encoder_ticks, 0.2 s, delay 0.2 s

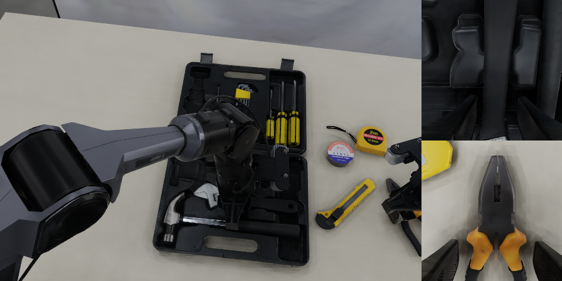R joints -12 116 -63 0 45 -33, 334 -319 16, -3 1 -100, 44 -90 -2, 62. L joints -45 123 -84 -7 53 49, 296 -2 34, -3 -11 -99, -100 -6 3, 35. Camera -7 -2 715, 52 9 -85, 17 -99 0
1908,3373,1326,2054,2562,1677,62,1539,3449,1097,1963,2654,2609,35

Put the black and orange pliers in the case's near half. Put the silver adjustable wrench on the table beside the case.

1908,3372,1337,2054,2548,1670,60,1540,3448,1106,1962,2639,2611,34
